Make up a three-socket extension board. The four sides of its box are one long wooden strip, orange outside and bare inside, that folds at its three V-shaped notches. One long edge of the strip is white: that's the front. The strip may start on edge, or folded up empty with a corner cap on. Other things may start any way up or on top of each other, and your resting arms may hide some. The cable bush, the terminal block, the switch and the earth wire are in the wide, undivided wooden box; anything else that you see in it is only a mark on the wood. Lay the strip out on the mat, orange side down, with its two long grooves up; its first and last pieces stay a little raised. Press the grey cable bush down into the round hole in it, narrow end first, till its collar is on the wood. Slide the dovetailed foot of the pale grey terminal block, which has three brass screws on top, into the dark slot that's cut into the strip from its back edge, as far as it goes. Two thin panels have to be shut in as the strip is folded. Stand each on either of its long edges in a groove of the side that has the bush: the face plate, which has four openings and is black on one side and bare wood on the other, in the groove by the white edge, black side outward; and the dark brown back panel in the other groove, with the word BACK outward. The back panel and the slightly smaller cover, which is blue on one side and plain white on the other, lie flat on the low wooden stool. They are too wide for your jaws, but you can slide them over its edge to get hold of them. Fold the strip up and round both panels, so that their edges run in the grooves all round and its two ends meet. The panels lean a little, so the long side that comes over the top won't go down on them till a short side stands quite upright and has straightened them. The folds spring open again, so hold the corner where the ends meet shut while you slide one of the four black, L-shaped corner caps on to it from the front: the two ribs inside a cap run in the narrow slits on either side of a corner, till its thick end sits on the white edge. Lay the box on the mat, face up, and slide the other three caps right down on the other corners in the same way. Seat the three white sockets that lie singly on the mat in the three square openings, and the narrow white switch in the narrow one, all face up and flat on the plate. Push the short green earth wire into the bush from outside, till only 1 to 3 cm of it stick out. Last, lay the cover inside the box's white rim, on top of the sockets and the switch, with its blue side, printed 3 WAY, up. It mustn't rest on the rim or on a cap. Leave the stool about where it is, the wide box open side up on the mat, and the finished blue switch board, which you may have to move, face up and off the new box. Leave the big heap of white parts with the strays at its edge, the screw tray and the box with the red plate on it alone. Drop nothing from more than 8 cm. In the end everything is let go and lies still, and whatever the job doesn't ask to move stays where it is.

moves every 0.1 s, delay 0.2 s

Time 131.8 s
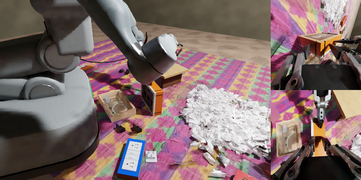C531 R522627484485587546594499533024e509548362 L520634499523570433522429433064e457503565

L496505501
L496505501
L495505501
L495505501
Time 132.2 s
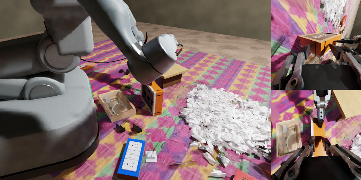C531 R522627484485587546594499533024e509547362 L520634499523570433522429433064e458503564

L496505501
L495505501
L495505501
L496505501
L496505501
L495505501
L495505501
L495505501
R501493495 L495505501
R502486491 L496505501
R504479490501501501500 L496505501
R506474493 L495505501
R505479494500502501500 L495505501
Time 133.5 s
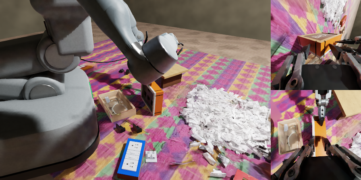C531 R522625481484588546595500532024e509546360 L520634499523570433522429433064e458503564

R502484497500503501500 L496505501
R501489499500503500500 L495505501
R503495497499502499500e525469496 L495505501
R503496496499502500500e516478498 L496505501
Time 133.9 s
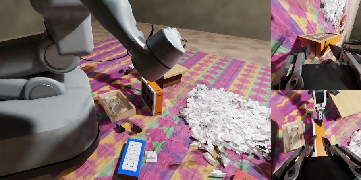C531 R523619479484587547596503527024e514539356 L520634499523570433522429433064e458503564

R499497496499504502500 L495505501
R501496494499505501500 L495505501
R499496494499505502500 L496505501
R499496492499507502504 L495505501
